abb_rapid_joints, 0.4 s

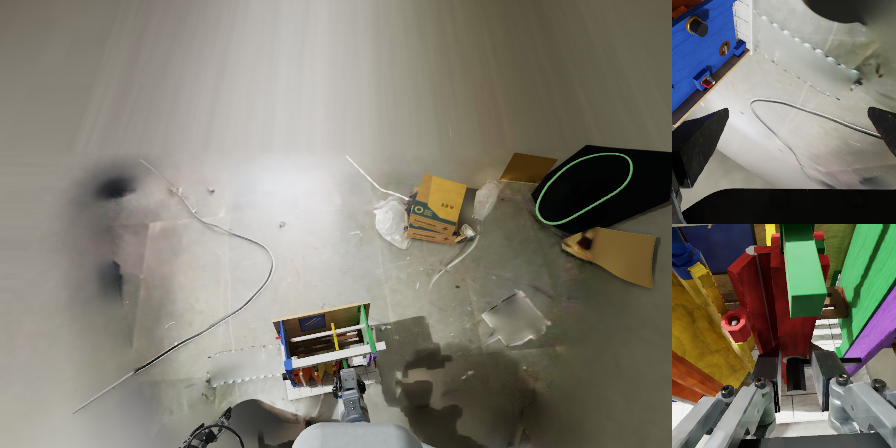R joints -60 67 -40 98 42 -9 57, 365 14 142, 76 12 -64, 17 -99 2, 22. L joints 77 3 42 -118 62 43 -7, 217 359 211, 68 -16 -72, -35 79 -50, 101. Camera 41 14 1564, 50 2 -87, 1 -100 -2
T_ROB_R: MoveAbsJ [-59.7,66.6,-39.5,97.9,42.4,-9.1,57.2], vmax, fine, tool0;
T_ROB_R: g_MoveTo 21.9;
T_ROB_L: MoveAbsJ [77.1,3.2,42.4,-118.3,62.0,42.6,-6.8], vmax, fine, tool0;
T_ROB_L: g_MoveTo 100.6;

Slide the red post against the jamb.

T_ROB_R: MoveAbsJ [-59.5,68.1,-39.9,97.4,42.4,-10.1,57.7], vmax, fine, tool0;
T_ROB_R: g_MoveTo 0.0;
T_ROB_L: g_MoveTo 101.4;
